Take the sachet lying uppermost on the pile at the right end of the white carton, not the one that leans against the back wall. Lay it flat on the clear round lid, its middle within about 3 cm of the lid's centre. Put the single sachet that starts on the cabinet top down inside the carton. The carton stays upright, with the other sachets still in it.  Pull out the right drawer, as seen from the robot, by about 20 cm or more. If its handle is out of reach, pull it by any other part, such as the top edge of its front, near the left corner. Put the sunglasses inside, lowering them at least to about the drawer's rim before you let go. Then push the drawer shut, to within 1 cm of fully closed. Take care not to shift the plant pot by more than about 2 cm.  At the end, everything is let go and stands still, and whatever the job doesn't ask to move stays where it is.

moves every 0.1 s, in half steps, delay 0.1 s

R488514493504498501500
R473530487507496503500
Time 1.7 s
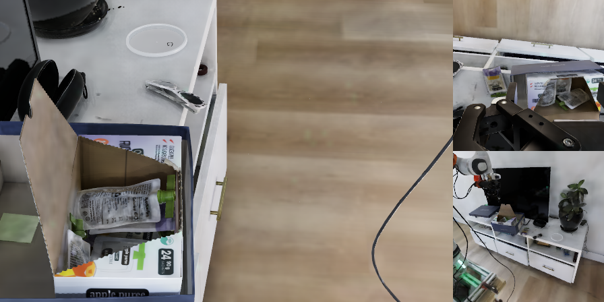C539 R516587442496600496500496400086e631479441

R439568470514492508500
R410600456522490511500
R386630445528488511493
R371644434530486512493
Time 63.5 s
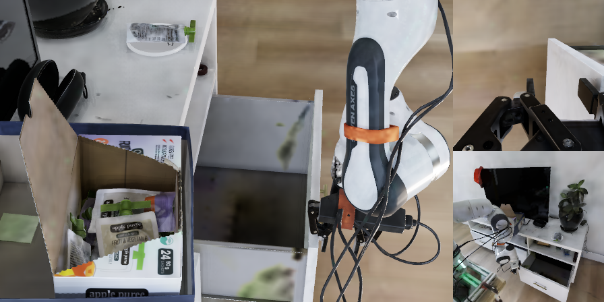C539 R551752487492600499401492511052e569586483

R384514521504502506500
R366514525504502506500
R354512527504502506500
R347512528507502505500
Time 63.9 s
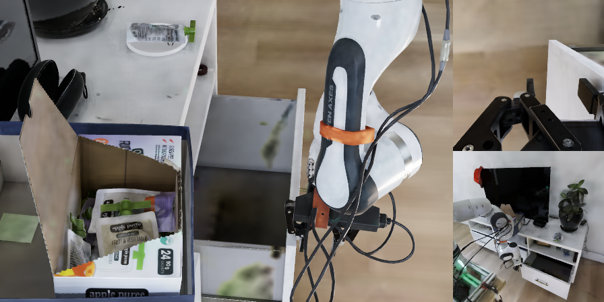C539 R540753488493600499401493511052e566586478

R345510527507502505500
R345512527508502507500
R352514528508502507500
R359514526508504507500
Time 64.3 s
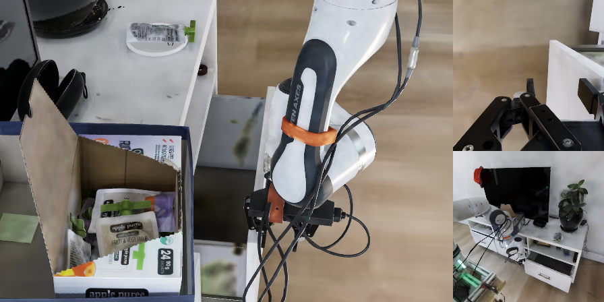C539 R520752490493600498401494510052e562587469

R374516526506504507500
R385514524506504507500e519570467
R396510524508502507500
R405506523508502507500
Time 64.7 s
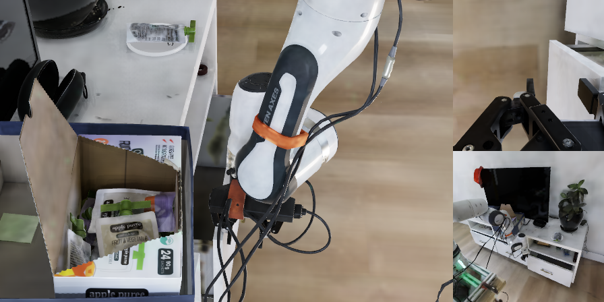C539 R507752492493600498401494511052e562591465

R417500521508500507500
R425496520506502507500
R434494519506502507500
R441492518504502506500
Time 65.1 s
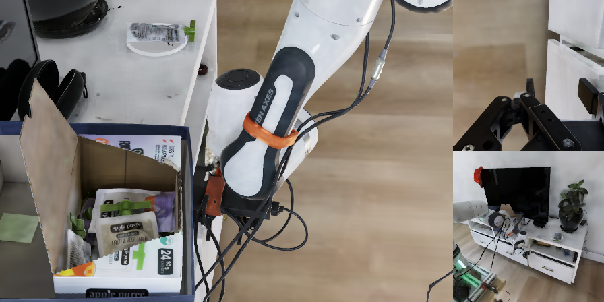C539 R498750493493600499401493511052e563594464

R455498517505502504500
R466504515505502504500
R471506512506502507500
R471506512505502509500
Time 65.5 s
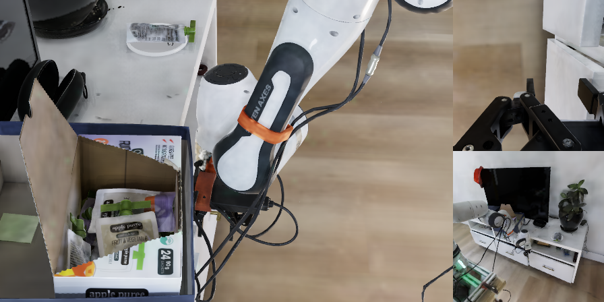C539 R495749493494600499401494511052e563594464

R492504510505502509500
R514502508503504508500
R555492502503504508500
R595484494502502505500
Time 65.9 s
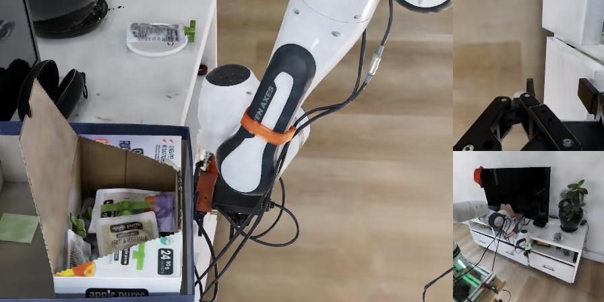C539 R496749494492600500401492511052e563593465

R610450487501500503513
R611418481499498502513
R590382479498498499525
R571360478498498499516
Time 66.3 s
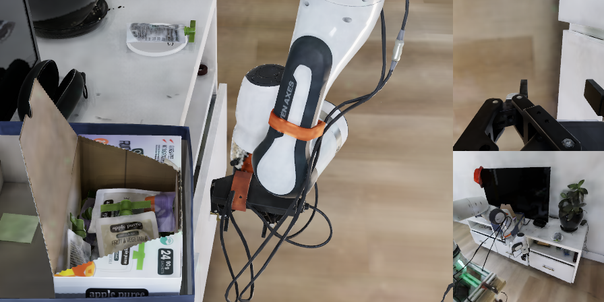C539 R510746494490599503401490513065e561584469

R551370479496496499521
R540392481498496499512
R528428483
R518460488
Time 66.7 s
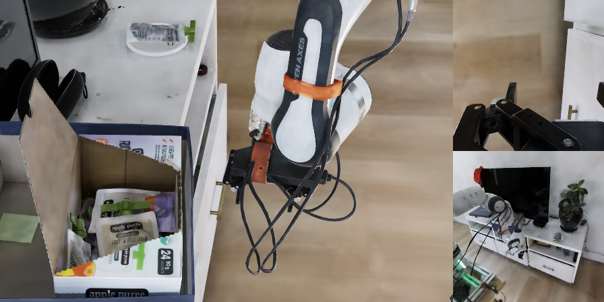C539 R517731493491600502401491513086e559566472

R507482492
R500494496
R494496500
R491496501
